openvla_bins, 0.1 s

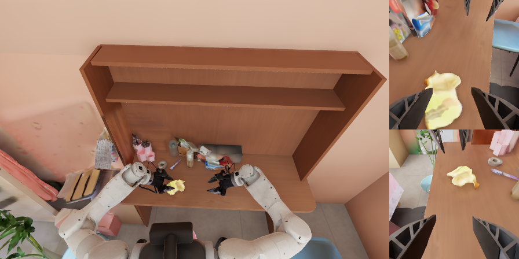R 89 325 1151, -79 37 49, 8 -73 68, 49. L -133 312 1157, 67 38 64, 23 70 -67, 54. Camera 1170, 1 -68 -73

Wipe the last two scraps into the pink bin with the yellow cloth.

128 128 128 128 128 128 160 128 128 128 128 128 128 174
